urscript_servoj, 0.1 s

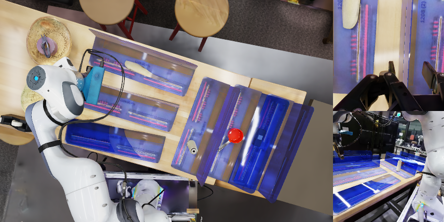R joints 15 24 7 -88 -12 103 -51, 610 188 137, -9 -19 -98, -96 27 4, 46. Camera 650 -110 1101, -16 0 -99, 0 -100 0
servoj([0.2578, 0.4127, 0.1245, -1.5383, -0.2052, 1.7970, -0.8843])
rq_move(121)

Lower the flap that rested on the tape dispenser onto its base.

servoj([0.2578, 0.4127, 0.1245, -1.5377, -0.2050, 1.7949, -0.8843])
rq_move(122)
